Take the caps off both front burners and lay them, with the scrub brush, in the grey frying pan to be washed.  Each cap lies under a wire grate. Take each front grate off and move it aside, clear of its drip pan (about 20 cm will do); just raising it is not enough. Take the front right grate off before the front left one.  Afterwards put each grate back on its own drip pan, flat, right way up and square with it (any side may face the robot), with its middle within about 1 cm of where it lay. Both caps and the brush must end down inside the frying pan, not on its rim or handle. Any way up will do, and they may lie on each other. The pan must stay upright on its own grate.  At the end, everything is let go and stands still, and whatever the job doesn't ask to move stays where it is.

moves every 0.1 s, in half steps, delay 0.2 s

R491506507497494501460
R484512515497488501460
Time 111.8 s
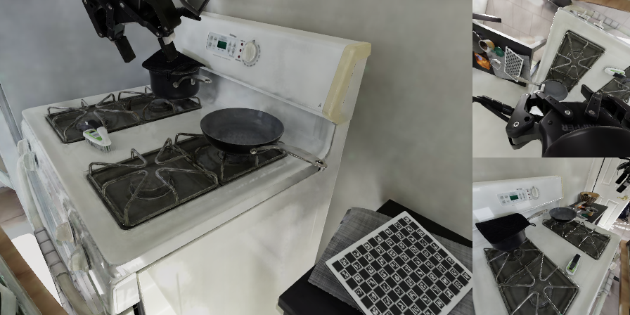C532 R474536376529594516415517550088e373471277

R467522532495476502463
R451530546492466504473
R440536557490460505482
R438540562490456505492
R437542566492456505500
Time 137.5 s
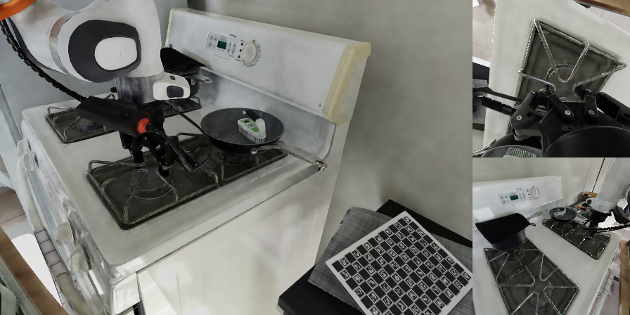C532 R463596389498600499414499551068e412453317

R460416545502494494490
R446442563502490494490
R437466577501490496490
R435482582499492497490
R437488588499492497490
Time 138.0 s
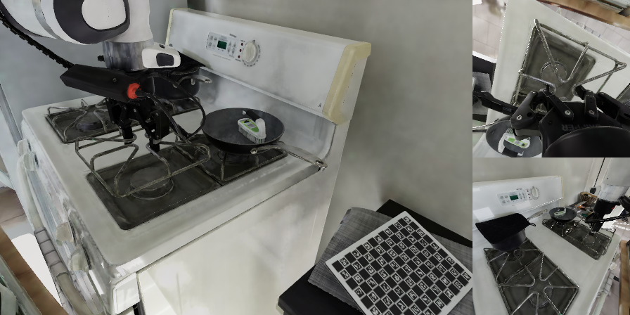C532 R456584394499600501411499545068e407453309

R441490589498494499490
R442492592498494499490
R442494593498494499490
R442494593498494499490
R439496595498494499490
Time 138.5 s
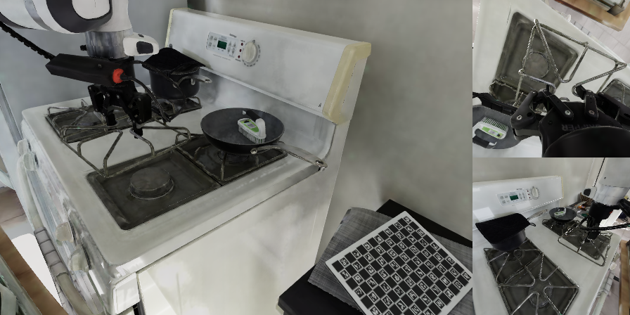C532 R445583408499600501407499537068e407453314

R439496595498494499490
R437496594498494499490
R437496594498494499490
R435496595498494499490
R433496594498494499490
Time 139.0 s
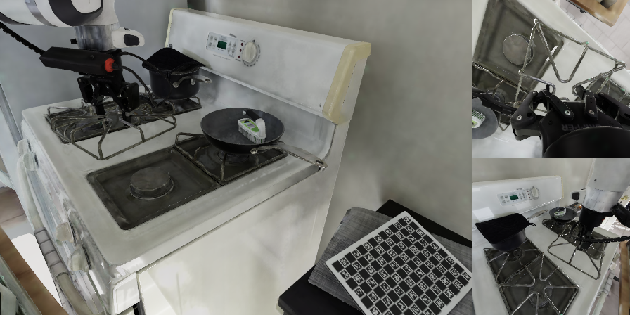C532 R434583422500600501404500529068e409453324

R433496594498494499490
R433496594498494499490
R433498594498494499490
R435498593498494499490
R435498593498492499490
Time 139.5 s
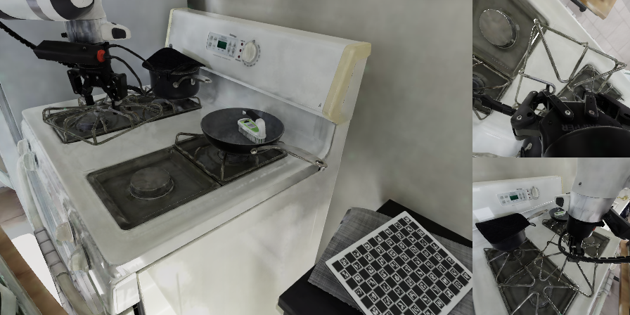C532 R422582436499600501402499522068e409455334

R435498593499492497490
R435498593499492497490
R435500593499492497490
R438500592498492495490
R456500571498496495490
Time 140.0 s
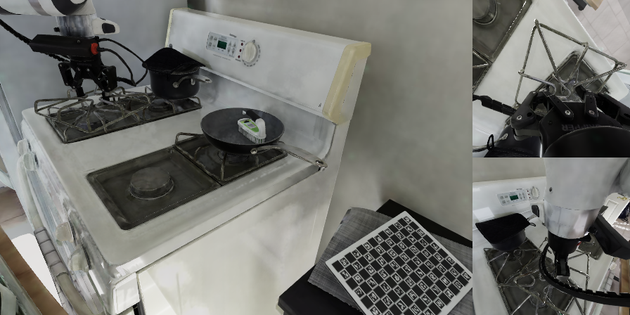C532 R411582450498600501401498514068e409458345

R460508566498498495490
R465514560500498496490
R466516556
R473522543
R479526533
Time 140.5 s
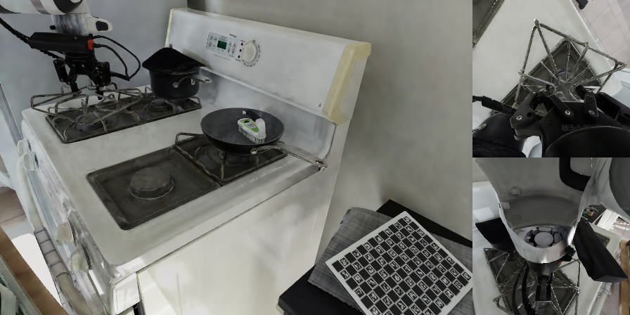C532 R404584460498600500400498508068e409462353

R485526524
R487522523
R490518522
R490516522
R490512522503502497490
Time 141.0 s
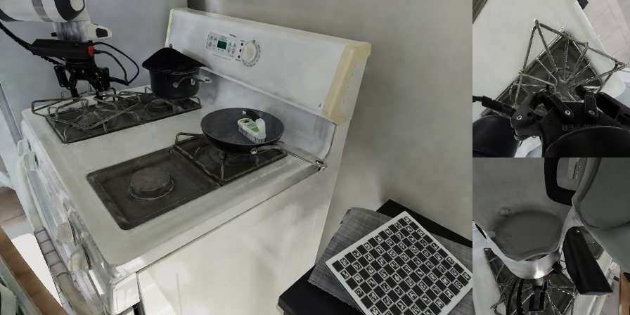C532 R402589461498600498400499508068e409465358

R490506522505502498514
R490504522505502498506
R490504520505502498506
R490504520505502498500
R490504520505502498500
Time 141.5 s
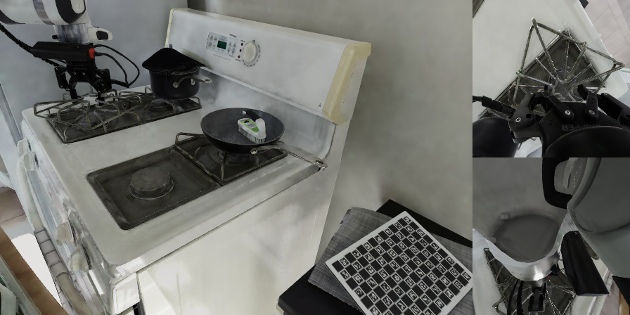C532 R402590462498600498400499508073e409465359

R491508514
R492512510
R496512505
R499512504
R500512500
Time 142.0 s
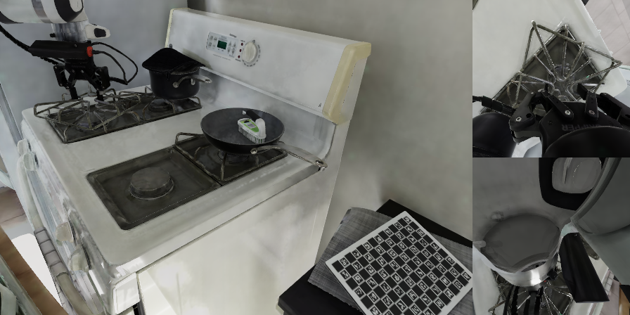C532 R401589464500600500400500508073e409466359

R500512500
R501512498
R501510498
R501504498
R501502496
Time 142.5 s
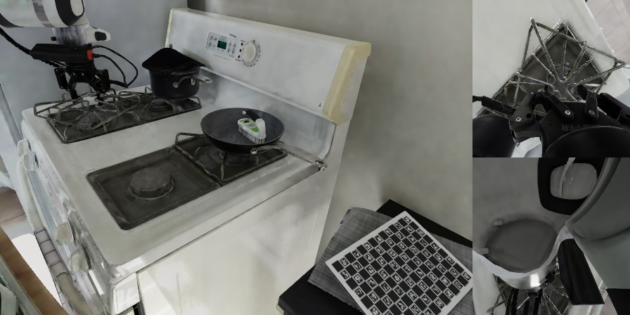C532 R401591464499600500400499509073e410466361

R503498497
R503496497
R503494497499500497515
R503492497499500497515
R503490497499500497512
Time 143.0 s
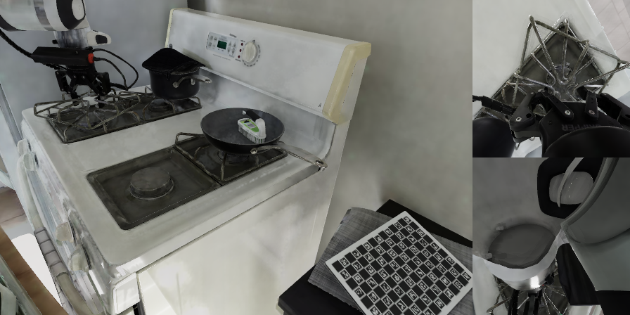C532 R401593465499600500400499509076e410467362

R502490494
R502490494
R501492492
R501492492
R501492492
R501492492
R501494492
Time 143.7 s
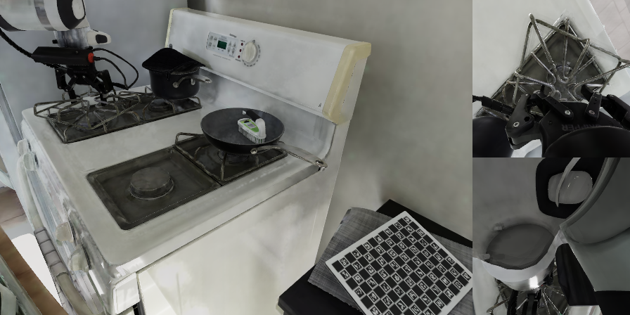C532 R401592465500600500400500509088e410467362

R500496494
R500500496
hold
R501502498
R503502499
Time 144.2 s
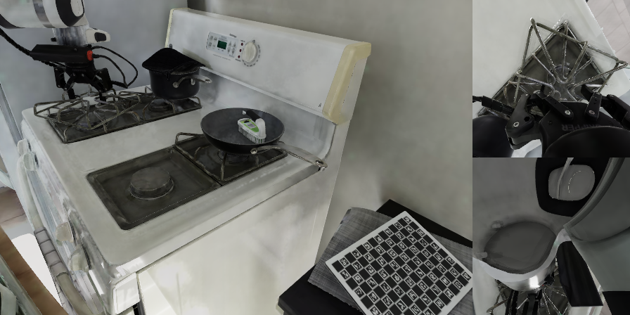C532 R401591464500600500400500509088e410467361

R503502499
R503502499
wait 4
R500488500
R501476498
R501456498
R500438496
R513436481501504503500
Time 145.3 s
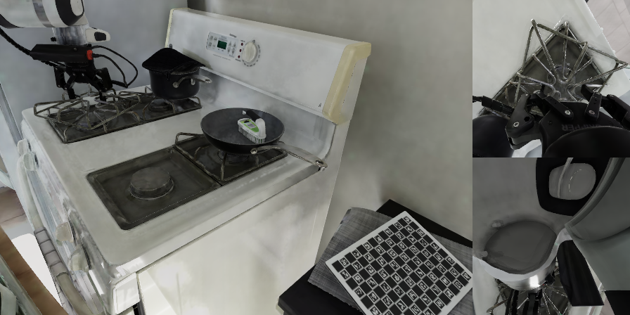C532 R401590464501600500400501509088e409466359

R525442467501508503500
R539462446500512504500
R548480428499516504500
R553492420498518506500
R552496417500520506500
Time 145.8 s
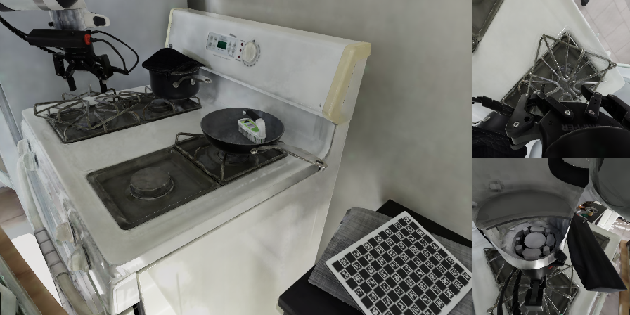C532 R407581459502600500401502513088e409462352

R552496419502520505500
R550496423504518506500
R549496426507518505500
R550496429507518505500
R550496429507518505500
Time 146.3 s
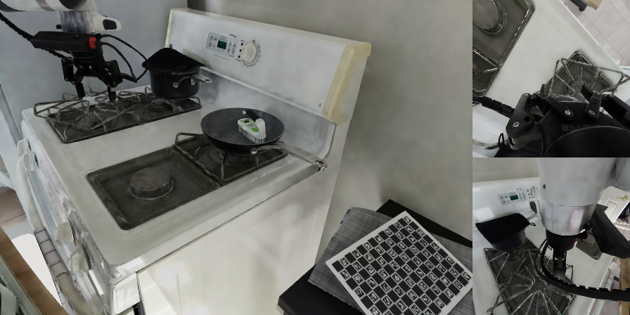C532 R418581444502600497403503524088e410457342

R552498430507520505500
R551498432509520505500
R551500432509518503500
R552502434509518503500
R552504434507516503500
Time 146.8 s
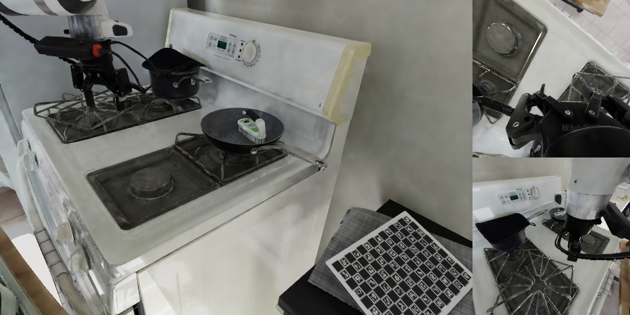C532 R429581430501600496406503535088e409455331

R552504434507516503500
R554506435507514503500
R555508437509512503500
R557510438510510502500
R557512438508510501500
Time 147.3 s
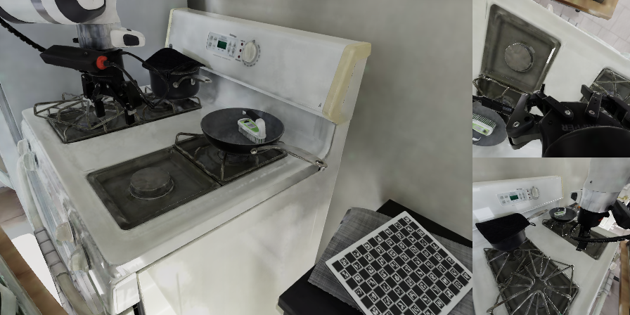C532 R439584416501600496411502546088e409453323

R558514436508510501500
R560516437508510501500
R564516438509508499500
R566516437507508498500
R565514439507508498500
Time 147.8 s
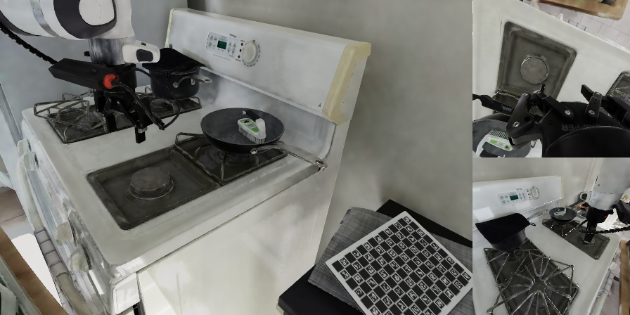C532 R449588402499600497416501554088e408453317

R552508458506504496500
R547508464506502496500
R543508471506502496500
R543510471506502496500
R538508478506502496500
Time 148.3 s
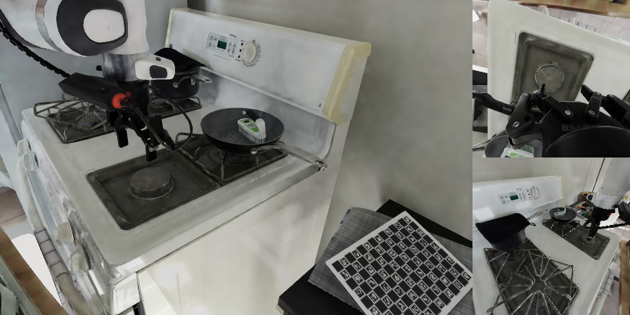C532 R456591392498600497420500560088e408453314

R533512485506498496500
R528514493506496496500
R524516498506496496500
R526518499504496495500
R525520501504496495500
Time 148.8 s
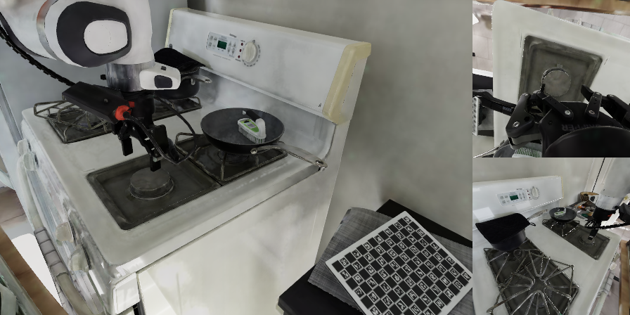C532 R458593388498600498421499562088e409453314

R527522502503494497500
R526524503503494497500
R526518505503496497500
R523514507503496497500
R523508507503496497500
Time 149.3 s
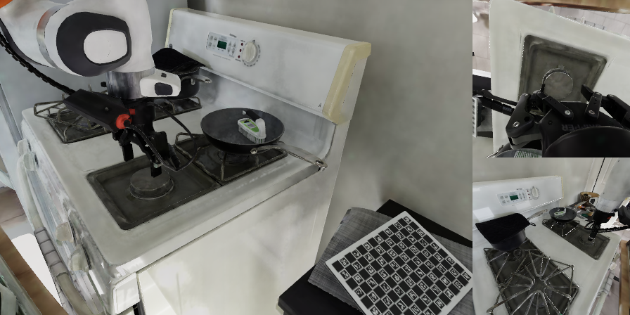C532 R459597388498600499421499561088e410453316

R522504508503496497500
R522502508503496497500
R522502508503496497500
R519502505
R515502506
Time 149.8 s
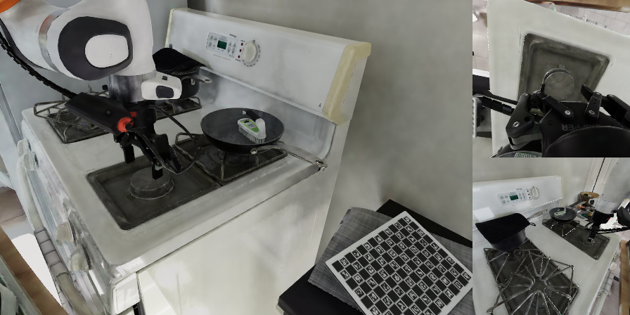C532 R460597388499600499421499561088e411453317

R509500505
R502500507
R498500506
R497500503
hold
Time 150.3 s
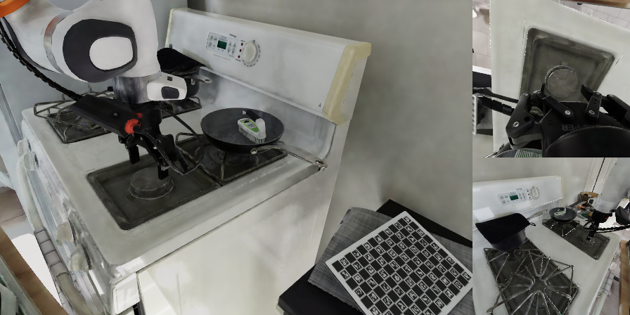C532 R462598388500600500420500560088e412453318

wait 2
R500506500
R499514502
R499522502
R499526502
R497526501
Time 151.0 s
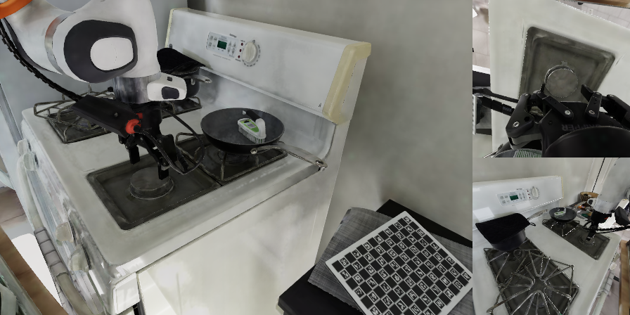C532 R462599389500600500420500560088e412453320

R497526501
R497524501
R496518500
R496514500
R496512500
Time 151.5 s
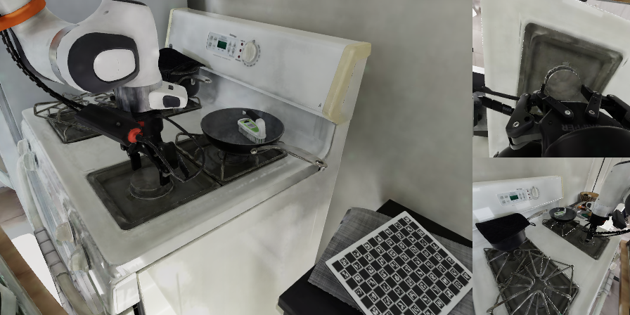C532 R462603388500600499420500560088e414454324

R496508500
R496506500
R496504500
R496502500
R496500500
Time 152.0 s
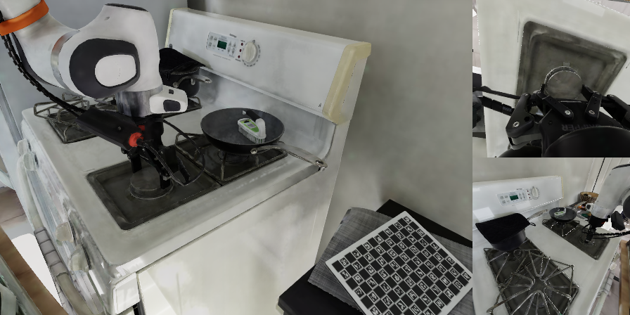C532 R462604388500600499420501560088e415454325

R496500500
R496500500
R496500500
R496500500
R496500500
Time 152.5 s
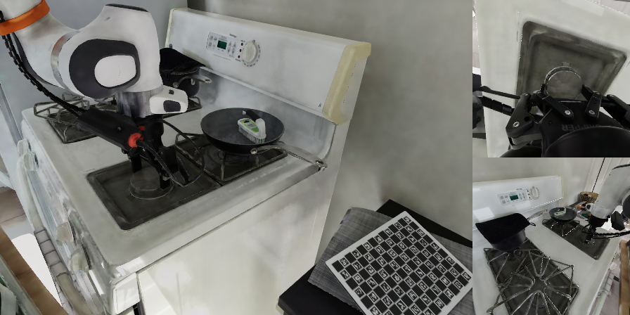C532 R462604389500600500420500560088e415454325

R496500500
R496500500
hold
hold
hold
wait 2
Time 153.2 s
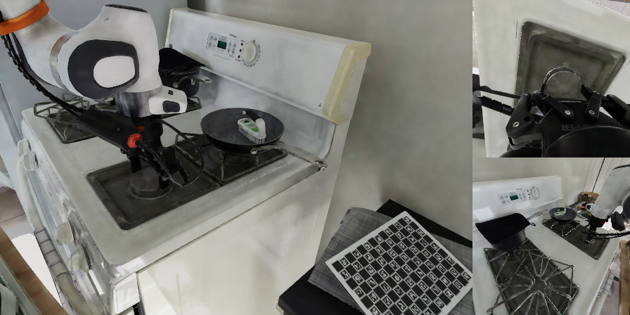C532 R462604389499600500420500560088e415454325

hold
R501500498501500498477
R501500498501500498477
R501500498500500500480
R501500498500500500482
R501500498500500500482
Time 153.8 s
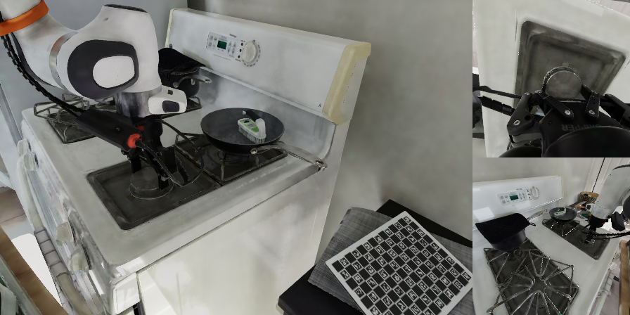C532 R462604389500600500420500560084e415454325

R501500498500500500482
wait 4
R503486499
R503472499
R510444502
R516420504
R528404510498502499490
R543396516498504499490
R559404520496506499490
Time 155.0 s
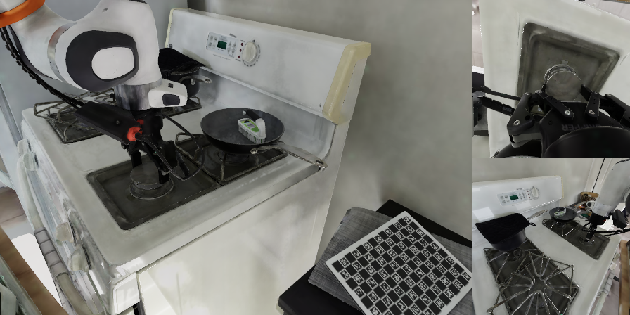C532 R463598390500600501420499560084e413453321

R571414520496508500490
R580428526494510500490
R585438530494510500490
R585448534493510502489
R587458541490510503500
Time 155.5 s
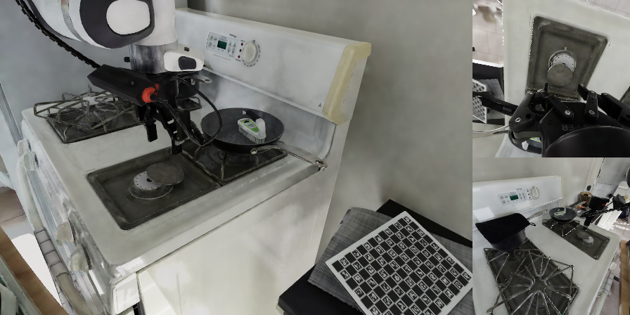C532 R473583395501600504423498564067e411453316

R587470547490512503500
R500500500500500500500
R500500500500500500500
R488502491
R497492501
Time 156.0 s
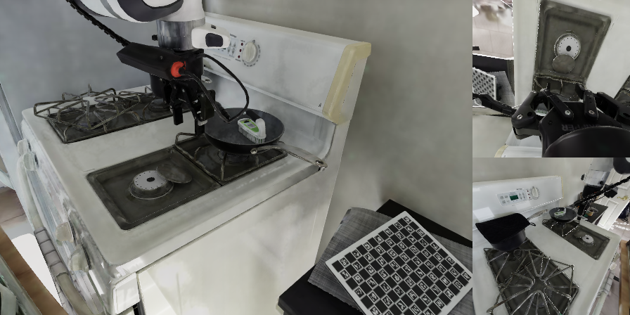C532 R482578399502600503425499567065e413453319

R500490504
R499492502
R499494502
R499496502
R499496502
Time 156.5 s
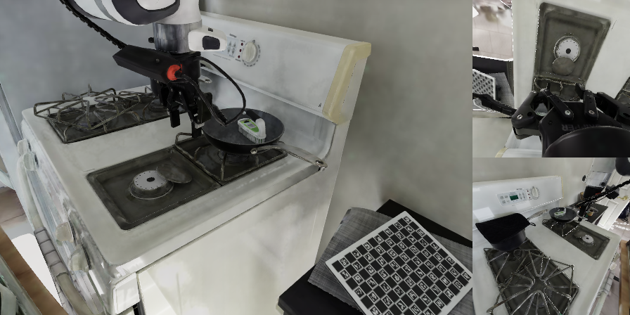C532 R482577399502600504425499566065e413453318

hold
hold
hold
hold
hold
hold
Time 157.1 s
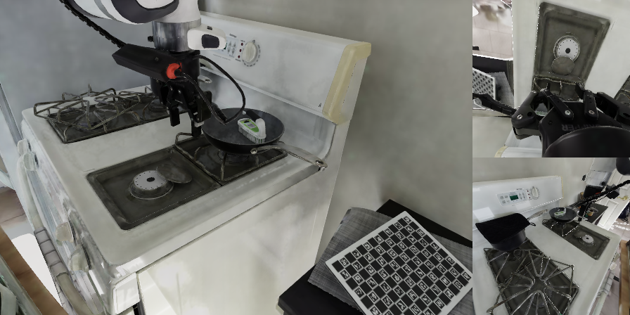C532 R482577399502600504425499566065e412453318

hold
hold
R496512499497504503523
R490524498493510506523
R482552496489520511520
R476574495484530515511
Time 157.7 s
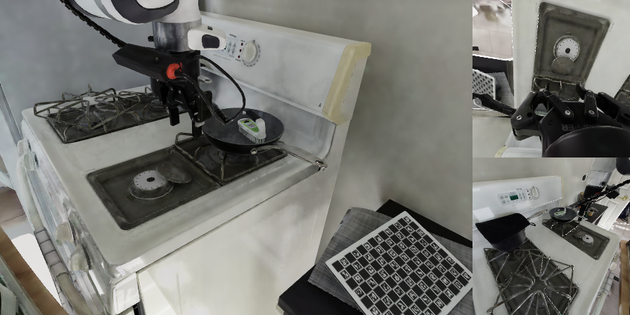C532 R481577399501600504426498567077e413453319

R482566497484526513500
R485568499484526513500
R490560503485526511500
R492556504485526511500
R496544505488522510500
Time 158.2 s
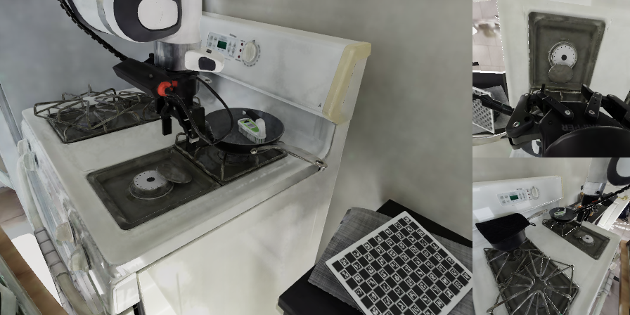C532 R477588398493600498435497576088e416454325

R496540505488520508500
R498534506489518507500
R499530504489516507500
R496528505490516505500
R499526504490514505500
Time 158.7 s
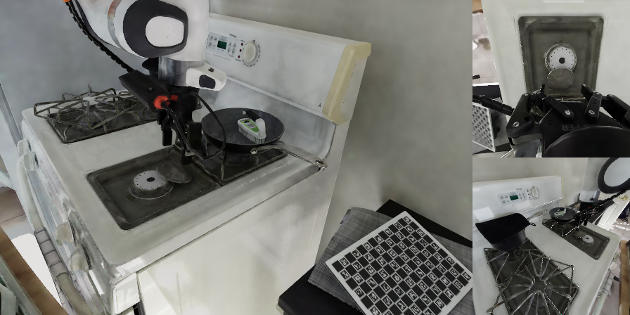C532 R475594397488599495442497581088e420455331

R499520504492512504500
R499520504492512505500
R499522504492512505500
R500518504492512504500
R502514505493510502500
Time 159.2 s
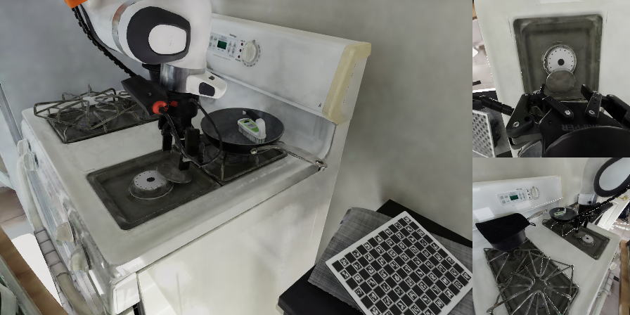C532 R474597397485599493446498584088e422456333

R503510503493508502500
R502508505493506502500
R503506503493506502500
R503508503494506500500
R503508503496506500500
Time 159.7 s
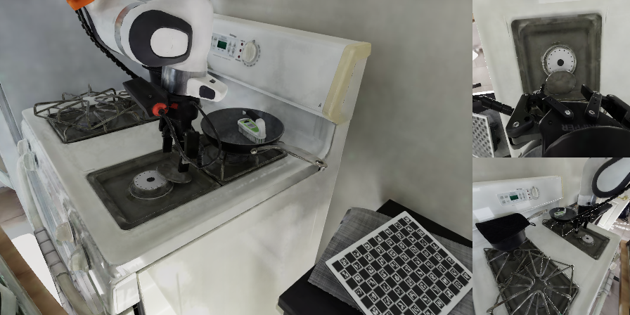C532 R474598397484598492447498585088e423457335

R504506501
hold
hold
hold
hold
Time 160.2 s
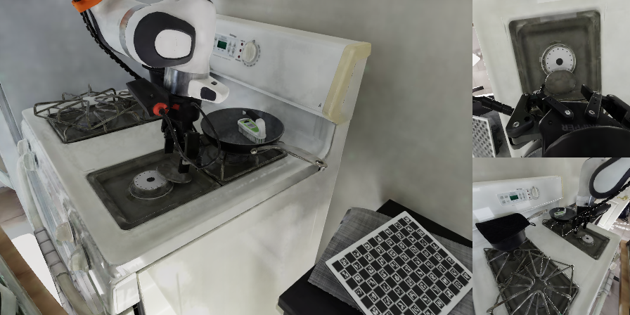C532 R474599398483598491450499586088e424458337

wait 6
R497508497
R498518495498498499500
R496526494
R496532494
R495536496
R498532499
R499530502
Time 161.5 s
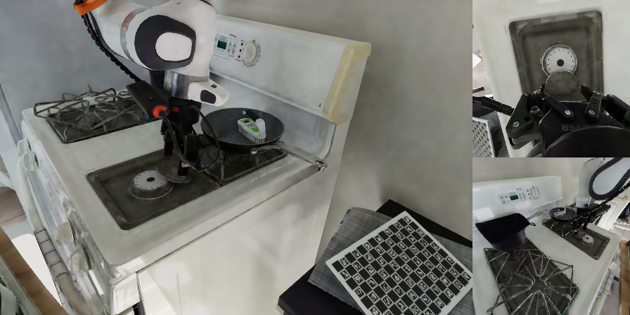C532 R473601397482598489450500586088e424458338

R499530502
R501526503504498495500
R499526504504498495500
R499526504
R499522504
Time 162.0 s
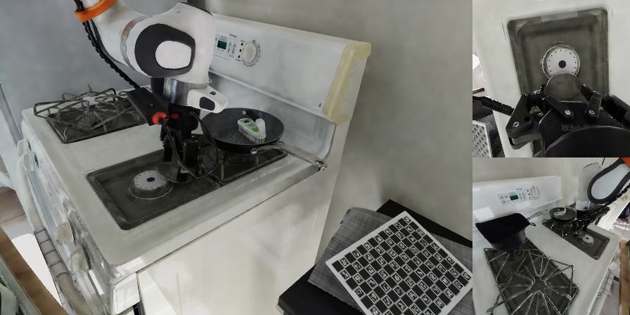C532 R473604396482598488449501586088e425459339

R500518504
R502516505
R502514505
R500512504
R499508504
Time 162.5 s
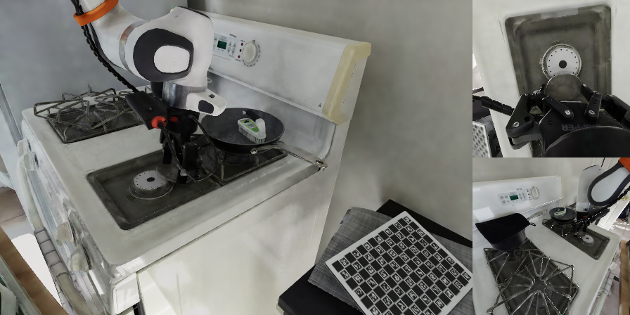C532 R473606396484598489449501586088e426459340

R499504502
hold
hold
hold
R500498500501500503477
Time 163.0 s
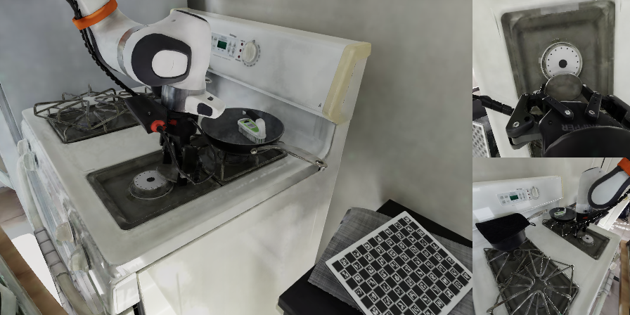C532 R473607397485598490449501586088e426459341

R500498500501500503477
R500498500501500503480
R500498500499500502481
R500498500499500502481
hold
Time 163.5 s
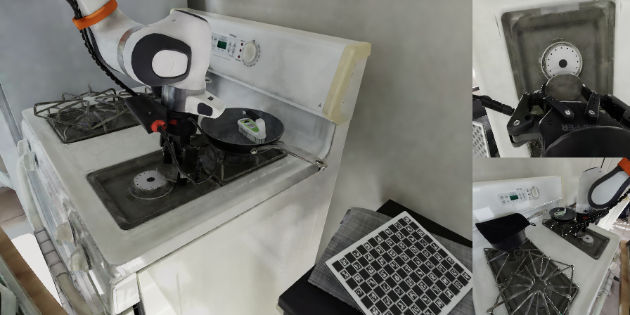C532 R473607397485598490448501586084e426459341

hold
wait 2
R500484500500500500490
R500470500503498499490
R502442501504496495490
R503416499505496493490
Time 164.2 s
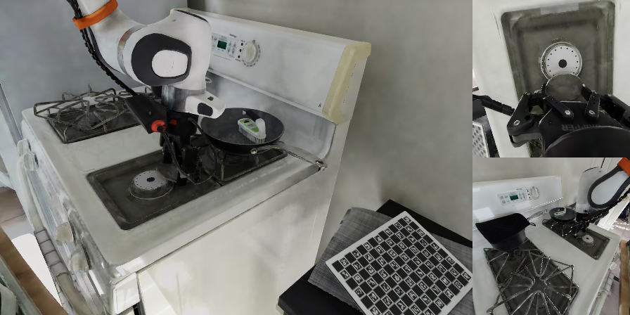C532 R473607397484598490448500586084e425459339

R501394496505494491490
R501384492507492488490
R502382490507492486490
R500384487506492485490
R513404499510490480490
